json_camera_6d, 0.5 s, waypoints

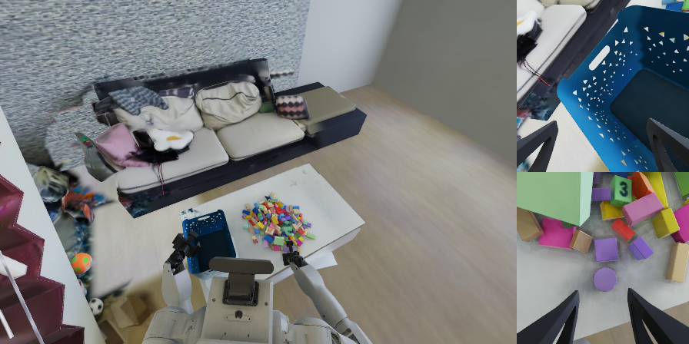R 192 541 1380, -11 20 97, 99 -11 13, 50. L -369 366 1171, 6 -20 98, 82 57 7, 89. Camera 1429, 2 -66 -75
{"right": {"position": [0.192, 0.541, 1.380], "rotation": [-0.132, -0.974, 0.184, 0.985, -0.108, 0.131], "gripper": 0.050}, "left": {"position": [-0.369, 0.366, 1.171], "rotation": [0.568, -0.799, -0.199, 0.821, 0.567, 0.066], "gripper": 0.089}}

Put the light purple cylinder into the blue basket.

{"right": {"position": [0.193, 0.539, 1.380], "rotation": [-0.137, -0.974, 0.178, 0.985, -0.115, 0.130], "gripper": 0.051}, "left": {"position": [-0.368, 0.363, 1.172], "rotation": [0.570, -0.795, -0.206, 0.819, 0.571, 0.063], "gripper": 0.089}}
